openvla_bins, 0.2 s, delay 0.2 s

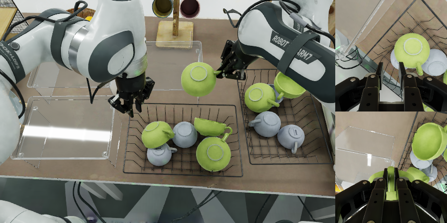R 162 -117 778, -39 38 84, 13 92 -36, 12. L -94 -3 727, -2 62 78, 76 -50 41, 25. Camera 855, -3 -48 -88

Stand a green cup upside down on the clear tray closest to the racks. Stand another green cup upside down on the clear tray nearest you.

89 104 139 125 128 131 0 132 128 133 126 179 168 104
